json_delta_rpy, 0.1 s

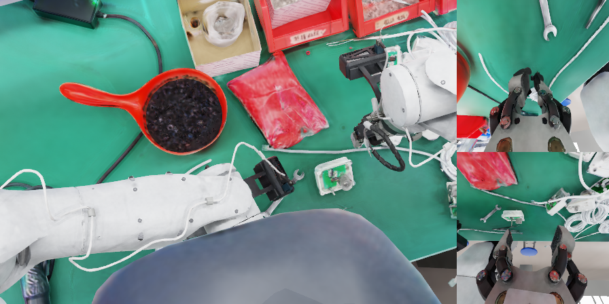R 297 -313 138, 0 0 -100, 1 -100 0, 83. L 244 -27 47, 0 0 -100, -98 -20 0, 5. Camera 176 -13 1042, 18 -5 -98, -29 -96 0

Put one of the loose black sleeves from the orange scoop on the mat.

{"right": {"grip": 0.70}, "left": {"position": {"x": -1.5, "y": 0.1, "z": -5.1}, "grip": 0.00}}
